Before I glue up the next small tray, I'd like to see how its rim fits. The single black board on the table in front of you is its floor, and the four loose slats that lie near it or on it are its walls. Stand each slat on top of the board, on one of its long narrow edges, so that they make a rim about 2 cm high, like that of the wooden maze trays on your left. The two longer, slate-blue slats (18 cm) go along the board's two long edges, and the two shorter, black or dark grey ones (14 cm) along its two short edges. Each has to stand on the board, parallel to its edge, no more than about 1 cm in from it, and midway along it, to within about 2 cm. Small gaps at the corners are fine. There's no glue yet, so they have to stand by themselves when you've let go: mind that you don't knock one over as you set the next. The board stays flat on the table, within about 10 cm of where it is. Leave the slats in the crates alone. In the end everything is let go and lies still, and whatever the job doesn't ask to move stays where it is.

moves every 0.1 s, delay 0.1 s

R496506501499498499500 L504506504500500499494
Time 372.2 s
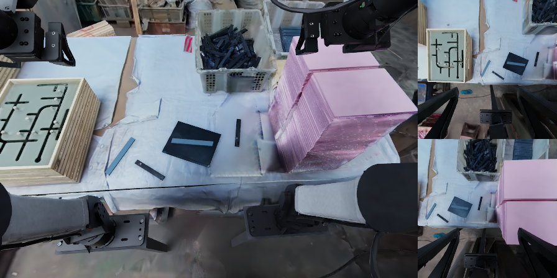C559 R558564340493586551600502510098 L423571333499591542599496510098

R491512502499496499500 L507511508500499497494
R484523504498492498485 L513519516499498494480
R478529504497489497485 L519524521499497492483
R477529502497489496492 L521527523499497491492
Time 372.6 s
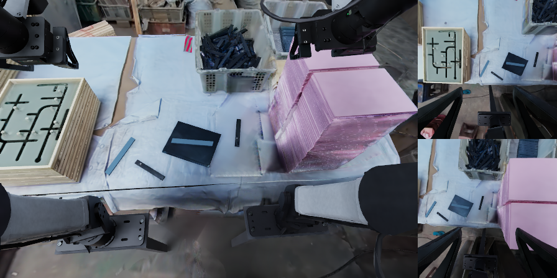C559 R552572343490588547598502518084 L426578338502591540599492511077

R477529502498488495487 L523529522499497490481
R477529503498488495487 L524528522499496489481
R477531502498487495494 L526530523499496488491
R485521501499491496500 L520521516499497491500
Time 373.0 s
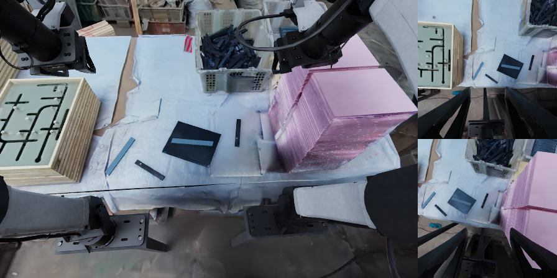C559 R545581344487589543596500529071 L431587345508591540598486514058

R485524501498490496488 L520521515499497490483
R481527504498489496488 L522522519500497490483
R476535504496487495494 L526529523499498489492
R483527502496490496500 L521523515497498491500
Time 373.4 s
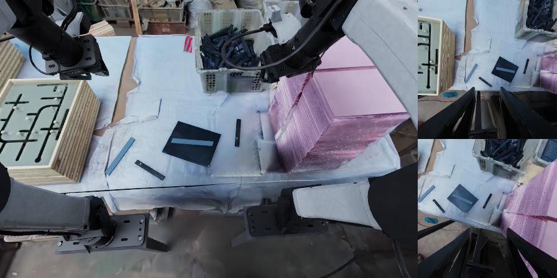C559 R537590346485591539591498541060 L437597351514591539596478518042

R485528502497490495494 L520523514498498490493
R484530504498489495494 L520524517500497489493
R480539503496486495500 L523532519498497488500
R487530500496489495500 L520525511497498490500
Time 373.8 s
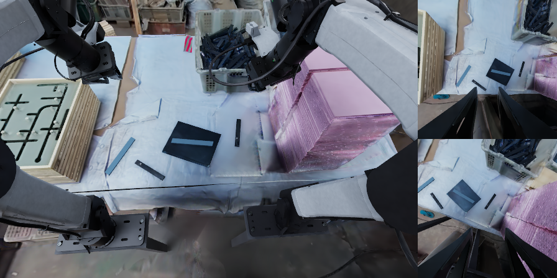C559 R532598347484592536587496549055 L441605356519590539594471520035

R487530500496489495500 L519525511497498489500
R485531502497487495500 L520525515499498489500
R482540502495485495500 L523533517498498487500
R488532499496488495500 L519527509497499489500
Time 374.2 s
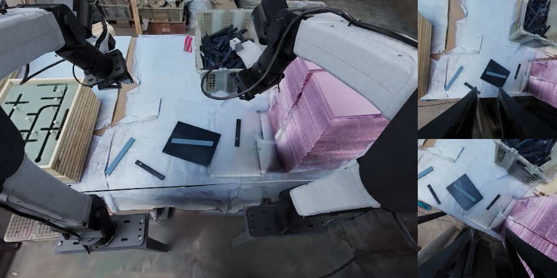C559 R526609348484594529579495560055 L445616361526589538590463524035

R488531499497488495500 L519526509497498489500
R485532501497486496500 L521526514499498489500
R483540501495484495500 L524533517498498487500
R488532498495488495500 L519527508496499489500
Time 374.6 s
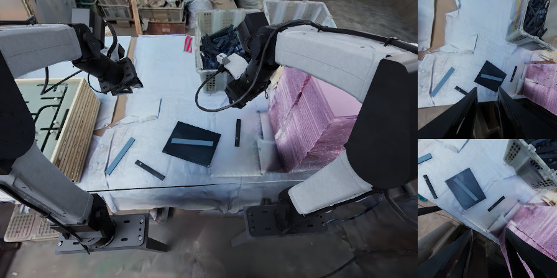C559 R522619350484596524571494570055 L449625366533586538585456527035

R487531498496487496500 L519526508496499489500
R485532500497486496500 L521526513499498489500
R483541500496484495500 L524533516498498487500
R488532496496488495500 L520527507496499489500
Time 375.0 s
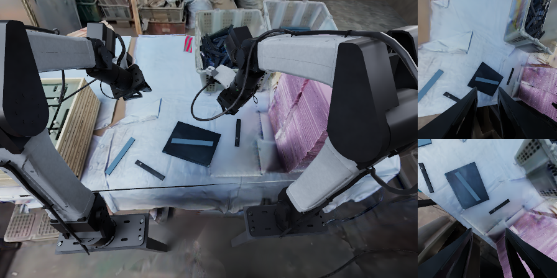C559 R517628351485597521563494577055 L453633371538584539581449529035

R488531497496487496500 L519526507496499489500
R486532500497486496500 L521526513498498489500
R483540501496484495500 L524533516497498487500
R487529500497487496500 L520526509496499489500
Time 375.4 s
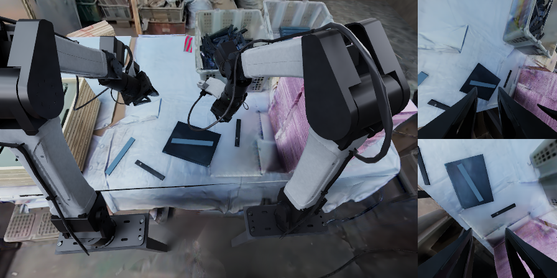C559 R513640350487598514553495585055 L457644375544581538575443533035

R485525504498487497500 L519523511497499489500
R481525509499486497500 L520520519501498488500
R478533510499484496500 L523527522500498487500
R484524506499488497500 L520518517499499490500
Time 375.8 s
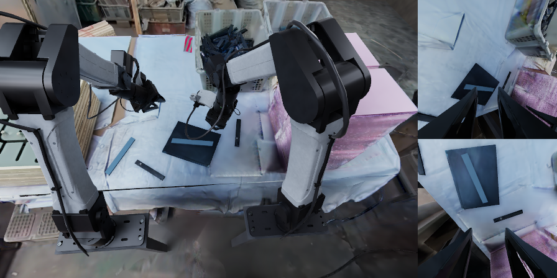C559 R509650351489599507541498591055 L461656377550578537569438537035

R484523507499487497500 L520515519500499490500
R481525511500486498500 L521513526502499489500
R477534511499483497500 L523520528501499487500
R478539507497483496500 L520519520499499489500
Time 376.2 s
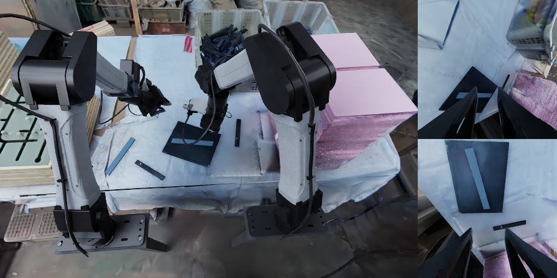C559 R503662352493600502528500596055 L465666382556574537562433541035

R480537507498484496500 L517512515500499491500
R482532508499485497500 L515502515502500492500
R486522507500488498500 L513497516503501494500
R489519507501491499500 L511495512502501495500
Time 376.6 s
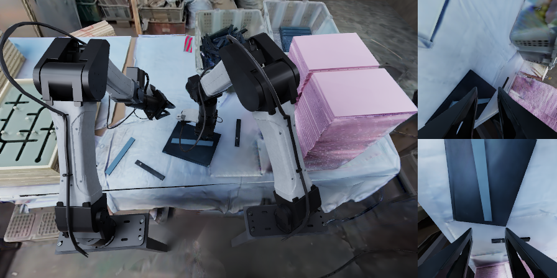C559 R499672353496600498516503599055 L467670383559572537557431544035

R490516506501494500500 L510494511503502496500
R492517505501495500500 L509493510503502497500
R493515503500495500500 L509493510503502497500
R493513503501496500500 L508494510503502497500
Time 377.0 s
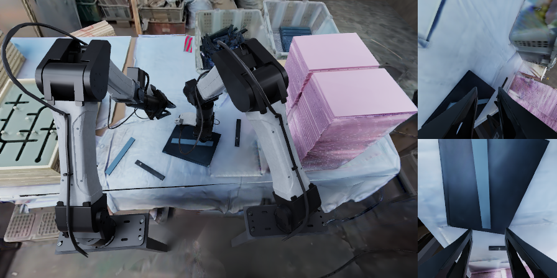C559 R498677353497600497512503599055 L467670384559571537557430544035

R493511503501496500500 L508494510503502497500
R493508503501497500500 L507495507503502498500
R495508503501497500500 L505497504
R495509503 L502499501
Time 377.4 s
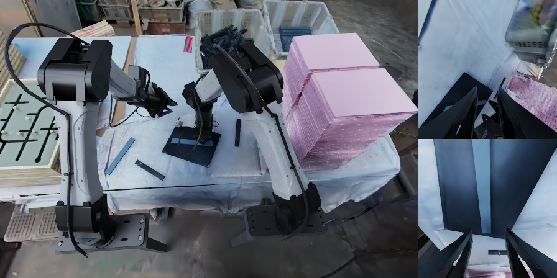C559 R498679353497600497511503599055 L469669386561569538556428541035

R495510503
R496508502
R496505502
R495503503
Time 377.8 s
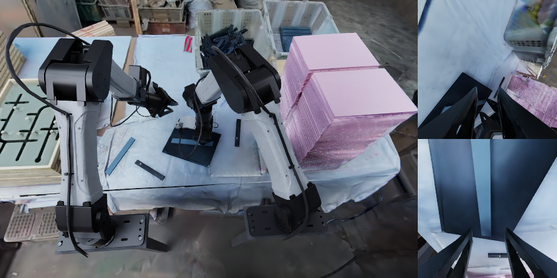C559 R498681353497600497511503599055 L470669386562569538556428541035

R495503503
R495503503
R495503503
R497502501
R498501501
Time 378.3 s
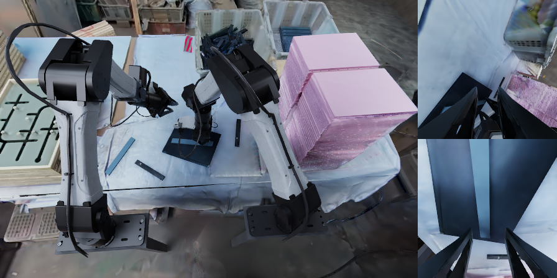C559 R497681354497600498510502600055 L470669386562569538556428541035

hold
hold
hold
hold
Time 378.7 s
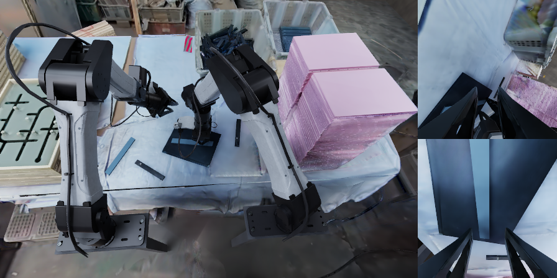C559 R497681354497600498509502600055 L470669386562569538556428541035

R500503499
R500506498
R500506498
R501507496
R501508497
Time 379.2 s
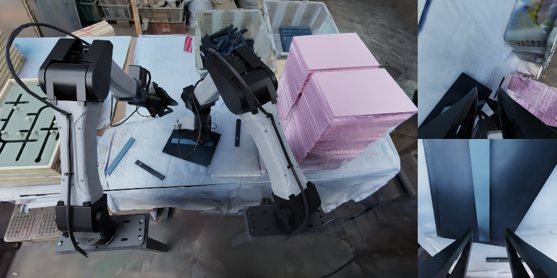C559 R496683354497600499509502600055 L470669386562569538556428541035

R501507497
R501507496
R501508496
R501507497
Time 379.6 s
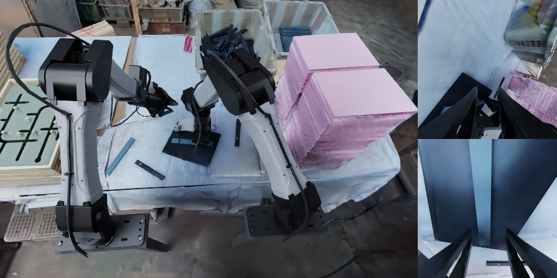C559 R496685354497600499508501600055 L470669386562569538556428541035

R502507496
R502508496
R502505496
R503506495498500499500
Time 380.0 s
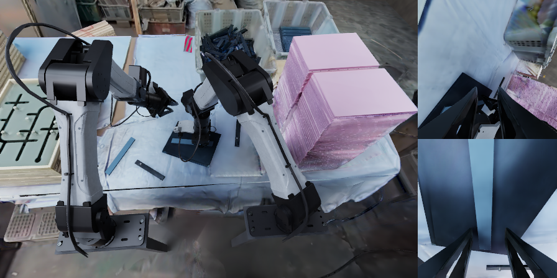C559 R496688353497600499508501600055 L470669386562569538556428541035

R504506494
R504508493
R500500500500500500500
hold
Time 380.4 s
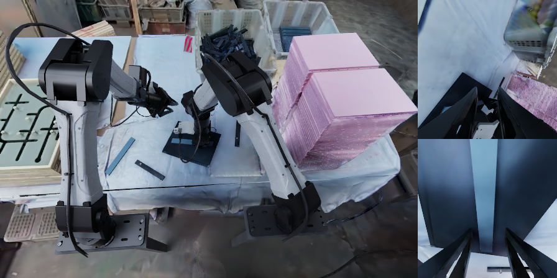C559 R496688353497600498508502600055 L470669386562569538556428541035

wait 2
R501502499500500500481
R502504497499500499481
R502504498499500499460
R503504498499500499463
